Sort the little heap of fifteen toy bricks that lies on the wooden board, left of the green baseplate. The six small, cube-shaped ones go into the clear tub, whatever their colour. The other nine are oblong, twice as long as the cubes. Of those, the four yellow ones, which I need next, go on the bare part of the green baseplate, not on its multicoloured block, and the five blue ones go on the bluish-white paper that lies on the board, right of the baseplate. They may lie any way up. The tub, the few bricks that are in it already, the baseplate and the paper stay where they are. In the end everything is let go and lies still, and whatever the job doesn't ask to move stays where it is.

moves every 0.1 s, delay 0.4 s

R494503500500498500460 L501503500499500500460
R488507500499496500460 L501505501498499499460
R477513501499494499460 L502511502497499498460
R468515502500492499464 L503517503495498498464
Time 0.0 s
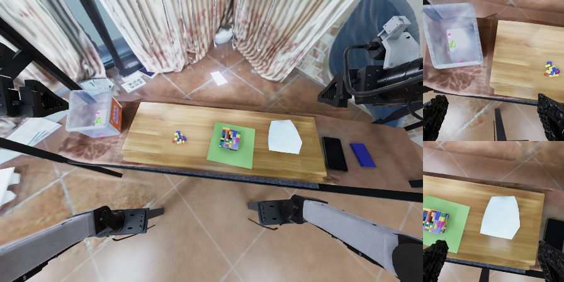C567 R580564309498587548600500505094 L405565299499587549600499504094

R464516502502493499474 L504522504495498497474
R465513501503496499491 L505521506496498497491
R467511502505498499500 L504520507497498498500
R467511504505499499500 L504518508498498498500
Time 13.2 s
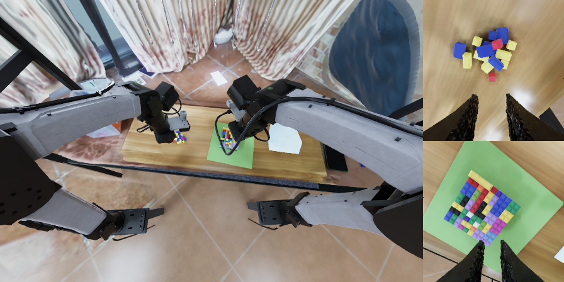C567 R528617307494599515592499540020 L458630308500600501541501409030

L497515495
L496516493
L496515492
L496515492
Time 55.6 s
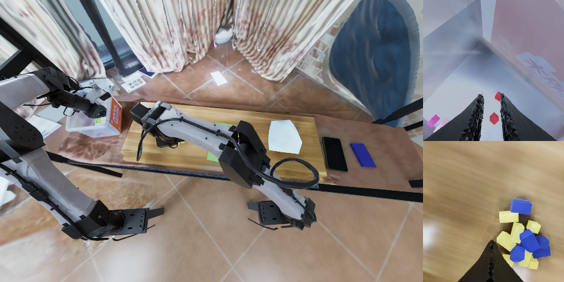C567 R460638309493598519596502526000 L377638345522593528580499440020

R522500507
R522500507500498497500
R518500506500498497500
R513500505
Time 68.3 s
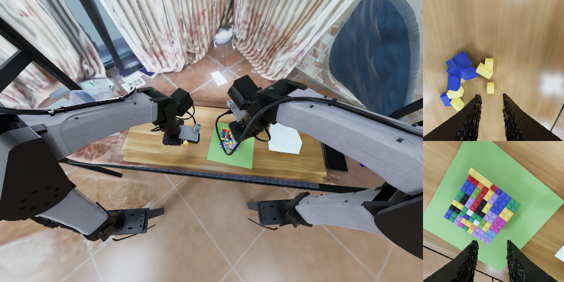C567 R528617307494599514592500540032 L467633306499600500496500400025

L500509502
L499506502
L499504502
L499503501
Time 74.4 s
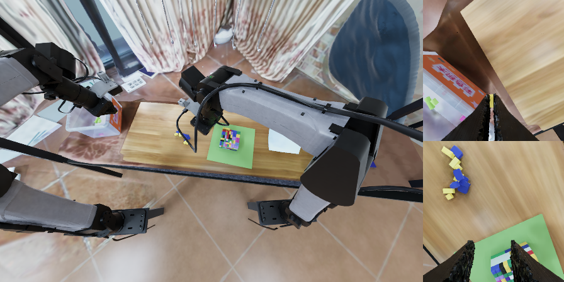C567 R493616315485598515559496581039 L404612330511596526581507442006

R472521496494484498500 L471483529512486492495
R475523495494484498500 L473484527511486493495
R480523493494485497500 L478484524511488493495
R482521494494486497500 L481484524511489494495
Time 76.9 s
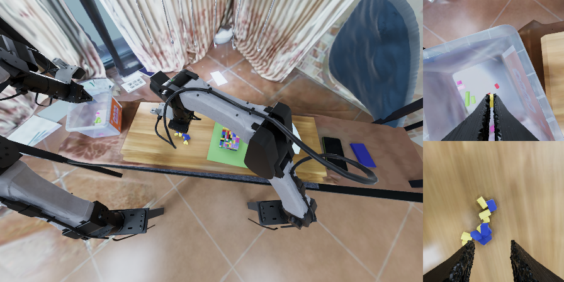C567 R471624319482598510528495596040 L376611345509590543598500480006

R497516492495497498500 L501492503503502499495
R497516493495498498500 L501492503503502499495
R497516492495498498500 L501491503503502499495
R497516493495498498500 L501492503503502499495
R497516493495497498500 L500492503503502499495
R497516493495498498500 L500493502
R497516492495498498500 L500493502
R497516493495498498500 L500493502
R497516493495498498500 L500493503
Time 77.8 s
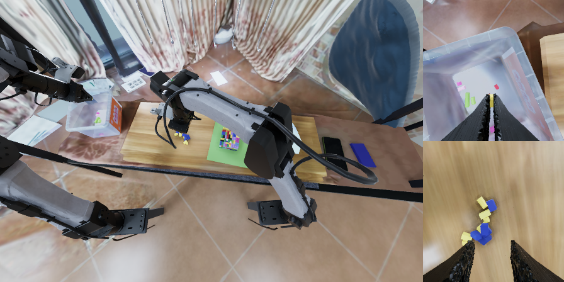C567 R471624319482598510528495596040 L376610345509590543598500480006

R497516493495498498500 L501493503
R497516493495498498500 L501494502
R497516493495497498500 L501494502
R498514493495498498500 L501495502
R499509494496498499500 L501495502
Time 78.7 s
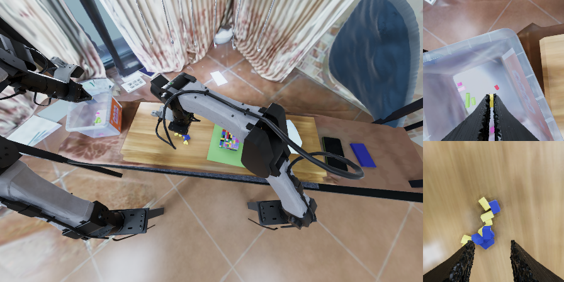C567 R470627318484598507527497596040 L376610345510589544598499480006

R499502497 L501494502
R499503497 L500495501
R500503497 L500495501
R499503497 L500496501
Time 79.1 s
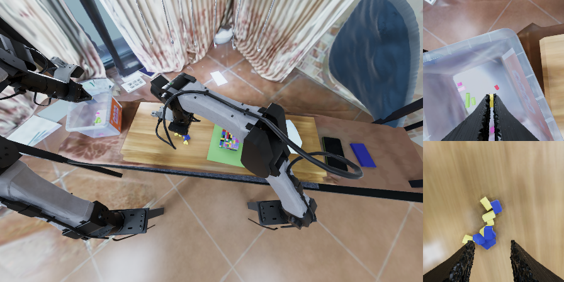C567 R470627317484598506527498596040 L376610345510589544598499479006

R499503497 L500496501
R498509496497499500488 L499504504
R497516496496500500488 L498512507
R497520495495500500493 L497526510
R497523495494501500500 L495538514
R498521495495501500500 L496534512
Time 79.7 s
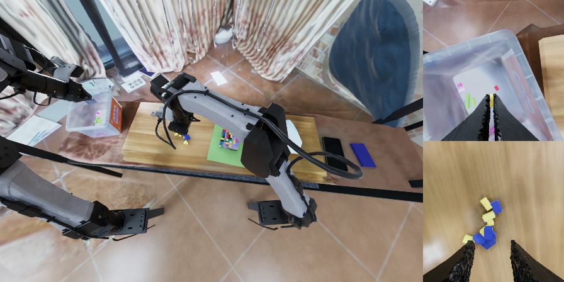C567 R470627317484598506527498596037 L376610345510589544598499479006

R499516497496501500500 L497536510
R498512498497501501500 L497533509503501501495
R498511499 L497532509504501502495
R498511500 L497526508503501502495
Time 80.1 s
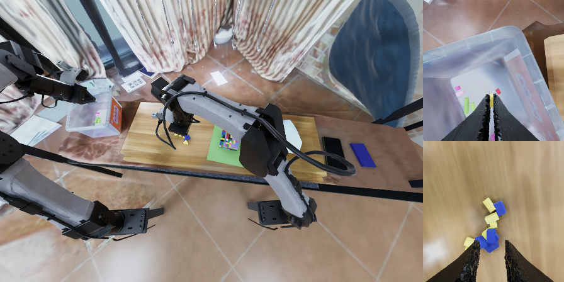C567 R470630317484599504526501596028 L376617347511590543598498479006

R498511500 L498523506503501502495
R498510500 L498519506504501502495
R498510500 L499519505503501502495
R498510500 L499519504
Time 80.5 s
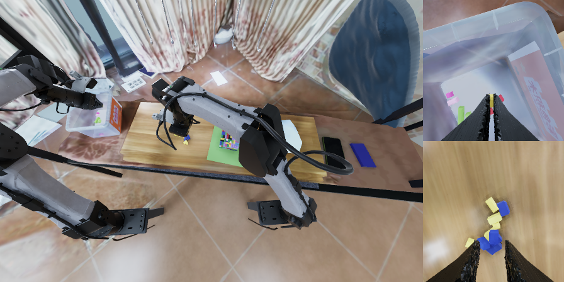C567 R470631316484599502526502596028 L375627348511590542598498479006

R498510500 L499517504
R498510500 L499516503
R499509500 L499515502
R499507500 L499515502
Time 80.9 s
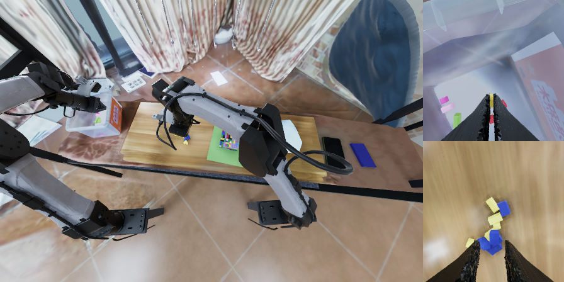C567 R470631316484599502526502596028 L375632349511589543598498479006

R500504500 L500516501
L500513501
L500510501
L500508501
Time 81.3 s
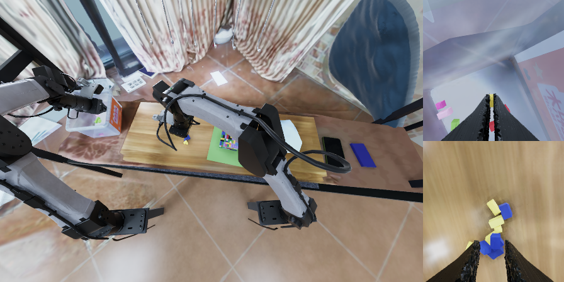C567 R470633315484599501526503596028 L375635349511589544598499479006

L500507501
L500507501
L500507500
L500507500
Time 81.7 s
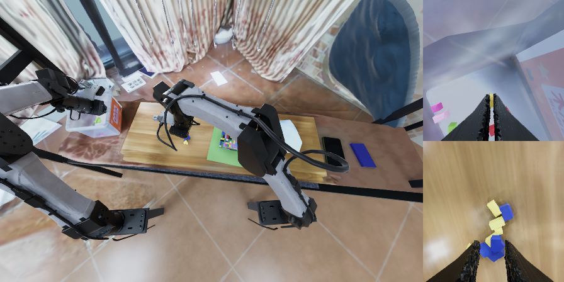C567 R470633315483599501526504596028 L375636349511589544598499479006

L500507500
L500507500
L500507500
L500507500
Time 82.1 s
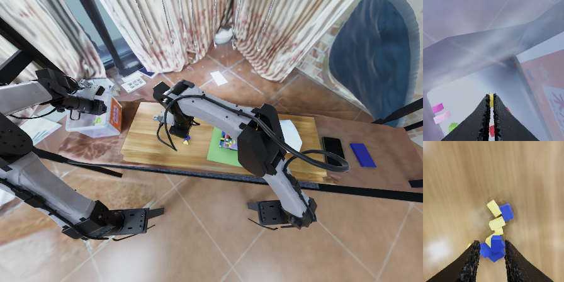C567 R470633315483599501527504596028 L375636349511589544598499479006

L500507500
L500504500
L500502501
hold
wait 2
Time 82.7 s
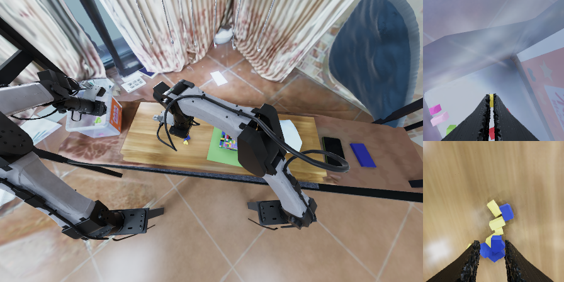C567 R470633315483599501527504596028 L375638349511589544598499478006

hold
R499502501 L500500500500500500515
R498505501 L500501500500500500515
R498505501 L500501500500500500512
R498508501
R498510501
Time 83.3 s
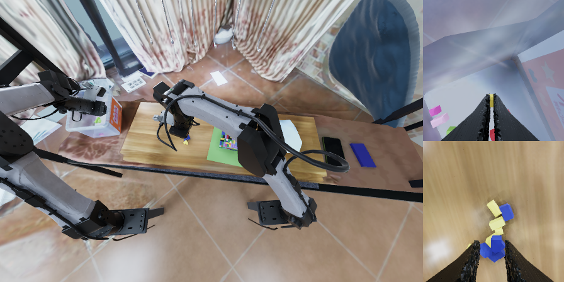C567 R470633315483599501527504596028 L375638349510589545598500478006

R499509501
R499507501
R500504501
R499503501
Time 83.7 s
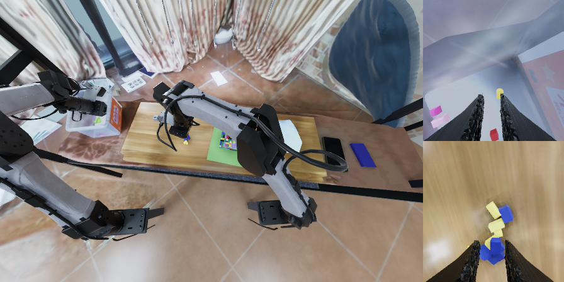C567 R469634316483599501527504596028 L375638350510589545598500478020

R500503500
R500503500
R500502500
hold
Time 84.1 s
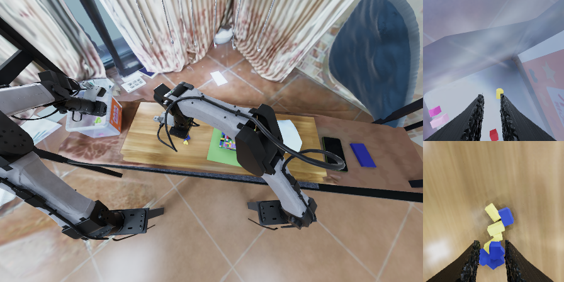C567 R469636316483599501527504596028 L375638350510589545598500478020

hold
hold
hold
hold
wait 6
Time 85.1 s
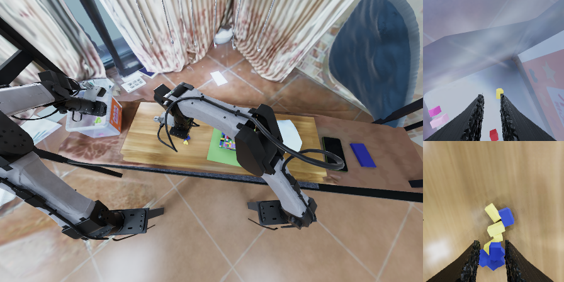C567 R469636316483599501527504596028 L375638349510589545598500478020

R499499501500500500495
R499499501500500500495
R499499501500500500495
R499497501501500500495
R499495501501500501495
R499495501501500501495
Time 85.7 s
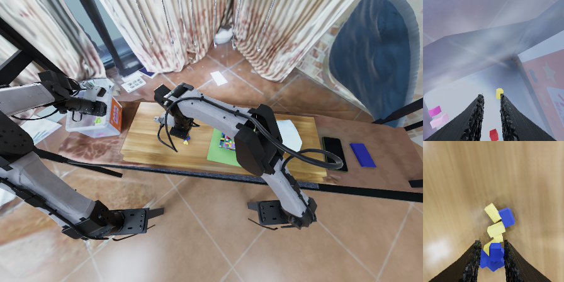C567 R469637316484599500527504596025 L375638349510589545598500478020

R499495501501500501495
R499495501501500501495
R499495501501500501495
R499495501501500501495
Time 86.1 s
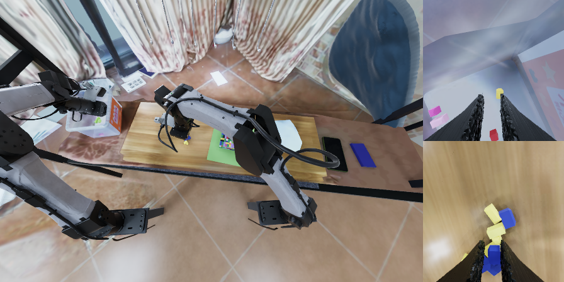C567 R469637316484599500527504596018 L375638349510589545598500478020

R499495501501500501508
R499488501 L500494500
R499481501 L500488500
R501467501 L500477499
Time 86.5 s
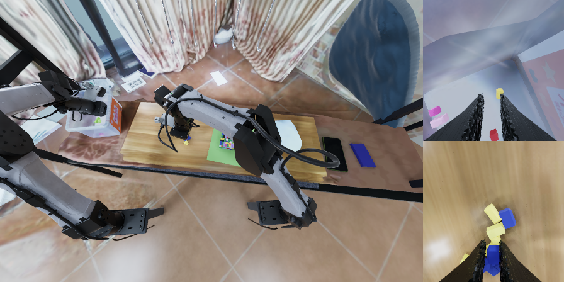C567 R469637316484599500527504596017 L375638349510589545598500478020

R503456500 L500466499
R521460496 L500456500499499500500
R537468492498500496500 L499447502499497500500
R550474489497500495500 L500444501499496499500
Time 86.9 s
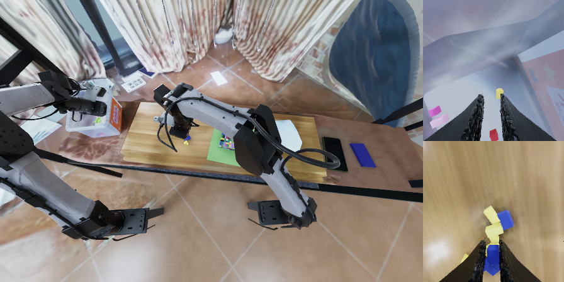C567 R468635316482598501527504596017 L375638349510589545598500478020

R554471493498499498500 L501446497498495499500
R552470496 L502447493496494498500
R548473497502497502500 L502447492496493498500
R531479498503496502500 L502456492497494499500
